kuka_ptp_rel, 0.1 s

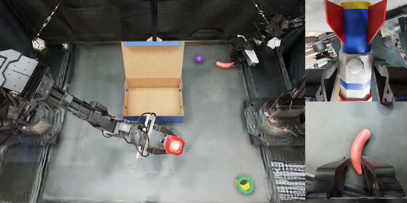R joints -89 14 36 38 53 -132, 296 -363 16, -12 48 -87, 96 27 2, 19. L joints -12 24 35 0 -48 19, -112 -66 115, -22 -96 -20, 91 -27 30, 47. Camera -295 -15 828, 43 2 -90, 1 -100 -2

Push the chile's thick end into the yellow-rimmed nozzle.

R: PTP_REL {A1 0.10, A2 -0.94, A3 -0.17, A4 -0.54, A5 1.02, A6 0.87}
R: GRIP(2.3)
L: PTP_REL {A1 -0.11, A2 -0.80, A3 0.01, A4 0.02, A5 2.52, A6 3.33}
L: GRIP(33.3)
